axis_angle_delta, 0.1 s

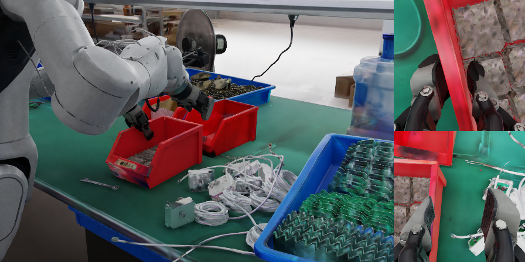R 382 -319 191, 76 11 -64, 14 -99 0, 56. L 365 -124 79, 49 -8 -87, -15 -99 1, 19. Camera -477 -1029 525, 72 61 -33, 64 -77 0

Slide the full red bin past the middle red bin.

right position: 0.0 0.0 0.0; rotation: 0.07 0.83 -0.55 0.1
left position: 0.1 0.0 0.3; rotation: 0.41 -0.91 -0.03 0.5; gripper: 0.0
